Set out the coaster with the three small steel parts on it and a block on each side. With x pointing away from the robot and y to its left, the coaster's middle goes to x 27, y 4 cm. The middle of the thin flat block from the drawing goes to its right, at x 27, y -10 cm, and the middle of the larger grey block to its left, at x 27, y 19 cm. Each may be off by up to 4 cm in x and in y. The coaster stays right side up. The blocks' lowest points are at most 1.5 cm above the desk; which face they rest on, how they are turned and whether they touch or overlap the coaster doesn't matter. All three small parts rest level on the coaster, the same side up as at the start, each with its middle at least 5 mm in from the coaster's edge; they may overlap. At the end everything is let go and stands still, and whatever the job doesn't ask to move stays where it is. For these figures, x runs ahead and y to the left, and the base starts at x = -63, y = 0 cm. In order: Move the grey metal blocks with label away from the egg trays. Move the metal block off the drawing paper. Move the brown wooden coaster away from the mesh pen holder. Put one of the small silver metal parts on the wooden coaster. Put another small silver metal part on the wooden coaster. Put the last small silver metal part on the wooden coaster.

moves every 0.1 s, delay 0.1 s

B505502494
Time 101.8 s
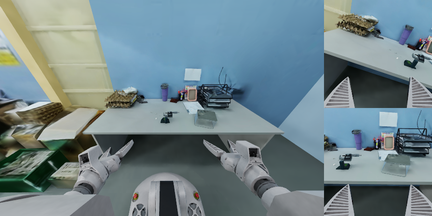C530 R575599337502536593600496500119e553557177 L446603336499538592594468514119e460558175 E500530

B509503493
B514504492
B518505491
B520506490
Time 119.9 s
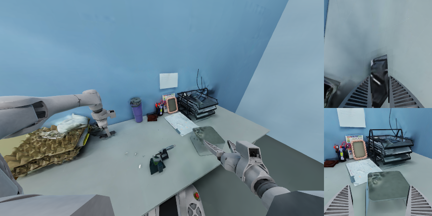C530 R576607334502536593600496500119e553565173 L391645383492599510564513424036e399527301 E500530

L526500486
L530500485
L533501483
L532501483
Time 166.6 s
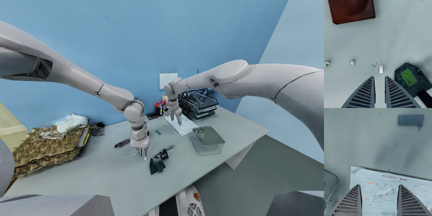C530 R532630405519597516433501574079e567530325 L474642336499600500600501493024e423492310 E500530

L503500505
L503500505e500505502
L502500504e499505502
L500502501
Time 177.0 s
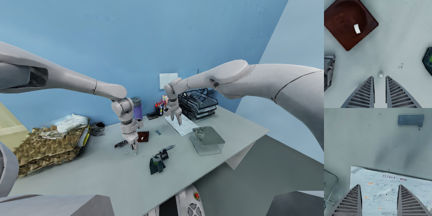C530 R532630405519597516433501574079e567530325 L456643345499600501583501444025e414499308 E500530

L502521498499495499500
L501518498499497499500
L501514499
L501509500
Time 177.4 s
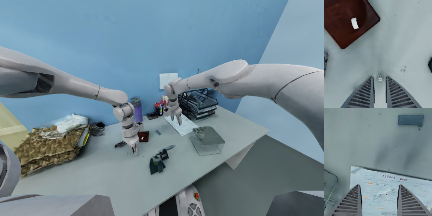C530 R532630405519597516433501574079e567530325 L456650344499600500585501447025e415503310 E500530

L501506500
L501503501500499500495
L501502501500499500495
L501501500500499500490
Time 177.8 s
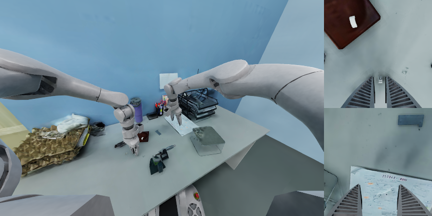C530 R532630405519597516433501574079e567530325 L456652344499600500585501447020e415504311 E500530

L501500500500499500490
L501500500500500500492
L501500500500500499494
L501500500500500499495
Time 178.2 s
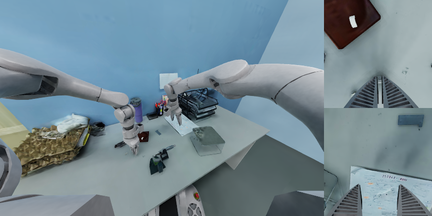C530 R532630405519597516433501574079e567530325 L456652344499600500585501447008e416504311 E500530

L500500501501500500495
L500500500501500500495
L500500500500500500495
L500498500500500500505
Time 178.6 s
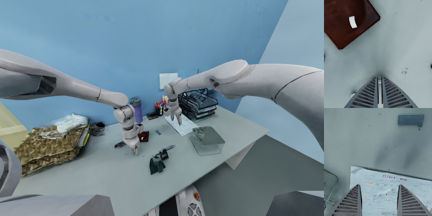C530 R532630405519597516433501574079e567530325 L456652344499600501585501447007e415504310 E500530

L500496500
L501487500
L500480501
L500481502
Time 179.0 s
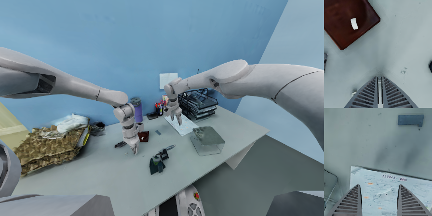C530 R532630405519597516433501574079e567530325 L456649344499600501585501448007e415503310 E500530

L500484502
L500490501e496499497
L501495500e496502498
L500501496
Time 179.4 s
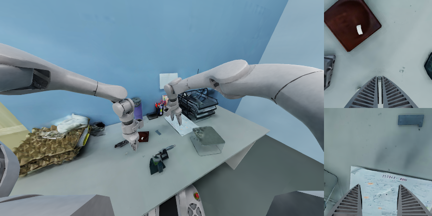C530 R532630405519597516433501574079e567530325 L457644346499600501585502448007e414500308 E500530

L500501497
hold
hold
hold
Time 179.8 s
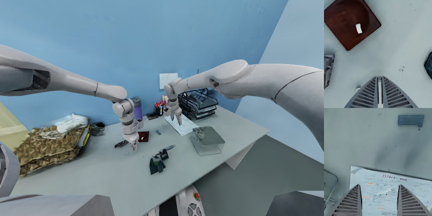C530 R532630405519597516433501574079e567530325 L456644345499600501585501448007e414501308 E500530

hold
L500499507
L500499515
L498499527
L497499533
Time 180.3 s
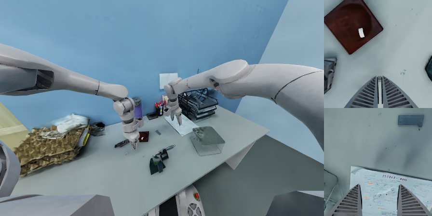C530 R532630405519597516433501574079e567530325 L457643351500600501585500448007e417501310 E500530

L497500532
L498500532
L498500534
L498500535
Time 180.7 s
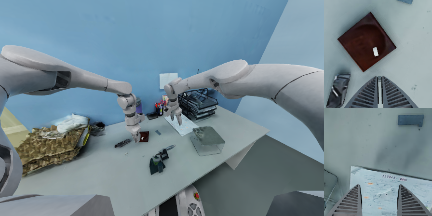C530 R532630405519597516433501574079e567530325 L456642365500600501585501448007e425504315 E500530

L499501521
L499503518
L499503522
L499503521e527507509
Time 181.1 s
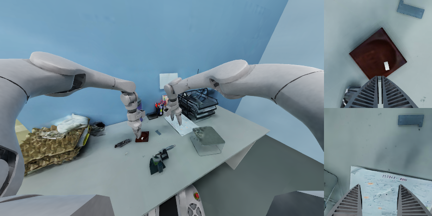C530 R532630405519597516433501574079e567530325 L455643375500600501585501448007e433506319 E500530

L500503517e526505507
L501499518
L502502513
L500506508
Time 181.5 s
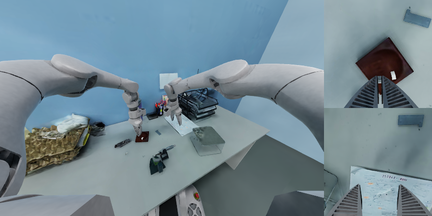C530 R532630405519597516433501574079e567530325 L455643380499600500585501448007e439508321 E500530

L499507507
L499506506
L500505505e513504502
L500504506e514504502
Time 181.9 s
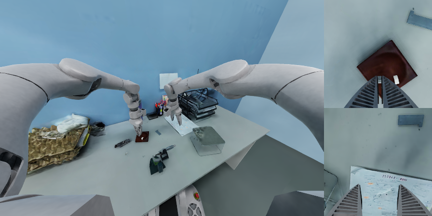C530 R532630405519597516433501574079e567530325 L454646381499600500585501448007e442511322 E500530

L504498509
L501500505
L499503503
L499503503500500500515
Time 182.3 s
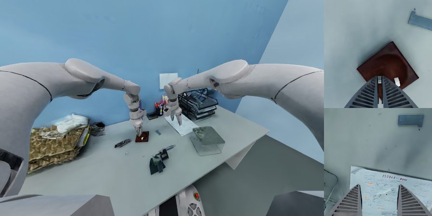C530 R532630405519597516433501574079e567530325 L455647382500600500585500448007e445512322 E500530

L499502503500500500515
L499501502500500501510
hold
hold
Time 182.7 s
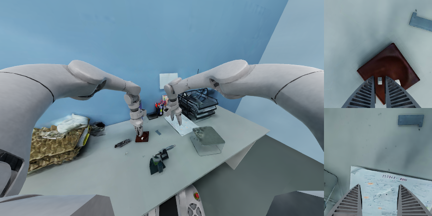C530 R532630405519597516433501574079e567530325 L455647383500600500585500448020e446513323 E500530

hold
hold
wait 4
L499494498
L499489497500501500500
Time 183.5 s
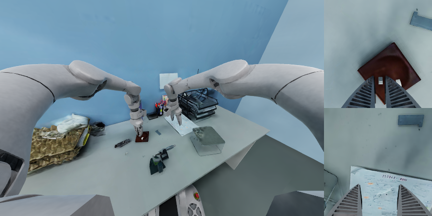C530 R532630405519597516433501574079e567530325 L455647383499600500585501448020e445511322 E500530

L495484488501503499500
L491482478501505499500
L489487473501506499500
L489493472501507499500
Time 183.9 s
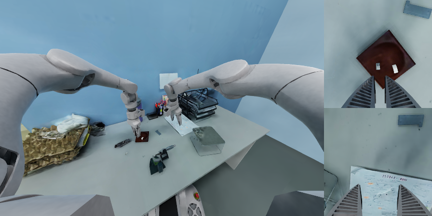C530 R532630405519597516433501574079e567530325 L451643375498600499582501443020e437505319 E500530

L489495472501507499500
L489496473501507499500
L489497471501507499500
L490497472501507499500
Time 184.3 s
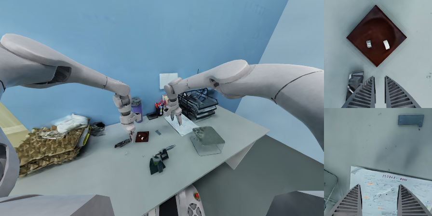C530 R532630405519597516433501574079e567530325 L446642362498600499576501435020e425498313 E500530

L496496486501504498500
L497496489501503498505
L495498485501504499505
L496498485501503499500
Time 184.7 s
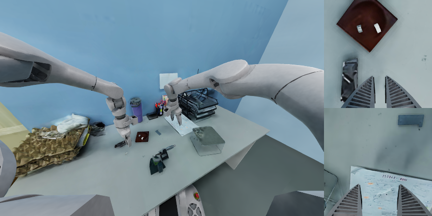C530 R532630405519597516433501574079e567530325 L442642353499600499571500430023e417496308 E500530

L498498490501503499500
L498498493e486501491
L500498494501502499500e487502492
L498499492
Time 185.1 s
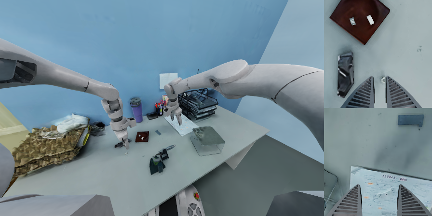C530 R532630405519597516433501574079e567530325 L440642349499600500568501427024e412495304 E500530

L498500493
L498499496501501500500
L498498497
L499498497501502500500
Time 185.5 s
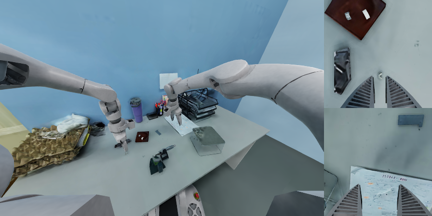C530 R532630405519597516433501574079e567530325 L439642345499600500567500426024e410495302 E500530

L499498497
L500498499
L500499501
L501499501
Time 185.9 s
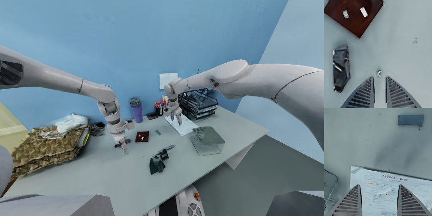C530 R532630405519597516433501574079e567530325 L438642344499600500566501425024e409495301 E500530

L501499501
L501499501
L501499501
L501499502
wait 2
L501505501500501500500
L501510501500502500500
L501517500499503499500
L501521499499503499500
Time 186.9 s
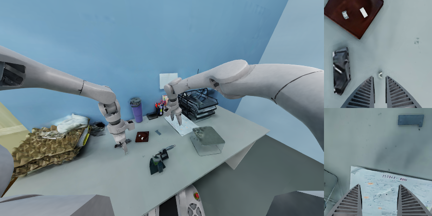C530 R532630405519597516433501574079e567530325 L439645345500600501564501423024e409497303 E500530

L501519498
L501515497
L500510499
L500507500
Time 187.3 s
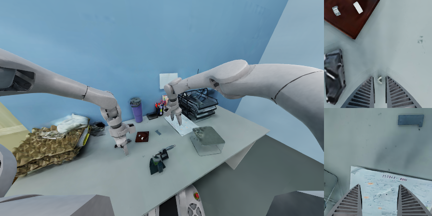C530 R532630405519597516433501574079e567530325 L439650345500600500563500422024e410500305 E500530

L500504500500500500495
L500502500500500500495
L500501500500500500490
L500501500500500500490
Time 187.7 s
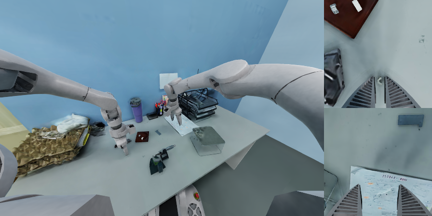C530 R532630405519597516433501574079e567530325 L439651345500600500563500422016e410500305 E500530

L500501500500500500492
L500501500500500500495
L500501500500500500495
L500500500500500500495
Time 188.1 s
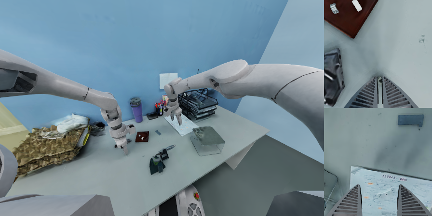C530 R532630405519597516433501574079e567530325 L439652344500600500563500422008e410500305 E500530

L500500500500500500495
L500500500500500500505
L500498500
L500496500
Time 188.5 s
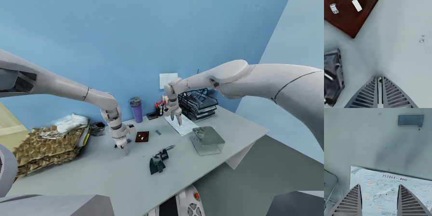C530 R532630405519597516433501574079e567530325 L439652344500600500563500422008e410500305 E500530

L501488501
L501480502
L501480501e494492492
L501483501e494495493
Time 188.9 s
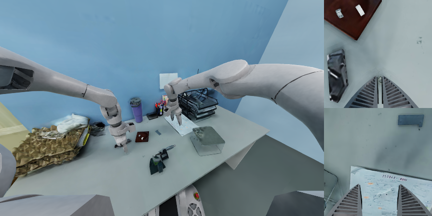C530 R532630405519597516433501574079e567530325 L439647346500600501563501422008e410498304 E500530

L499492498
L499496499
L499498499
L500498499
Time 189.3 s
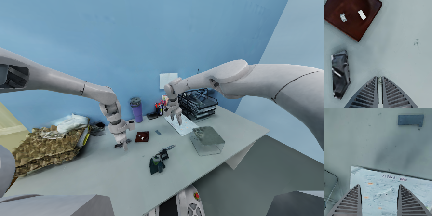C530 R532630405519597516433501574079e567530325 L439644346500600500563500422008e409497303 E500530

L500498499
L499499499
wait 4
L504499506
L508499512
L514500520
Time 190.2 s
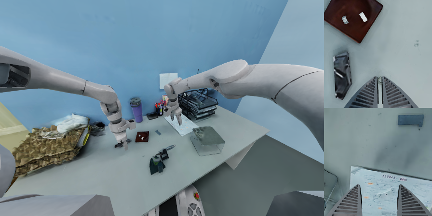C530 R532630405519597516433501574079e567530325 L440643348500600501563501422008e410497304 E500530

L518501526
L517502525
L517502524
L519501527
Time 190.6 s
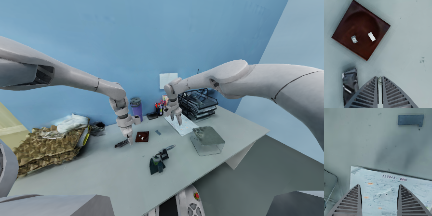C530 R532630405519597516433501574079e567530325 L447642360500600501563501422008e420498311 E500530

L520501529
L511502517
L511503517e516510509
L516501525
